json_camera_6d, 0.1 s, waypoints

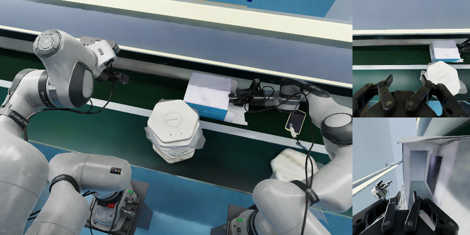R 288 -103 1108, -100 1 -3, -2 52 85, 44. L -241 -147 796, 12 4 99, 97 21 -13, 89. Camera 1003, 0 -51 -86
{"right": {"position": [0.288, -0.103, 1.108], "rotation": [-0.021, -0.853, 0.522, -0.017, 0.523, 0.852], "gripper": 0.044}, "left": {"position": [-0.241, -0.147, 0.796], "rotation": [0.213, -0.977, 0.017, 0.970, 0.210, -0.126], "gripper": 0.089}}

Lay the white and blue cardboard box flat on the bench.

{"right": {"position": [0.269, -0.107, 1.105], "rotation": [0.011, -0.857, 0.516, -0.004, 0.516, 0.857], "gripper": 0.005}, "left": {"position": [-0.241, -0.147, 0.796], "rotation": [0.213, -0.977, 0.016, 0.970, 0.210, -0.126], "gripper": 0.089}}
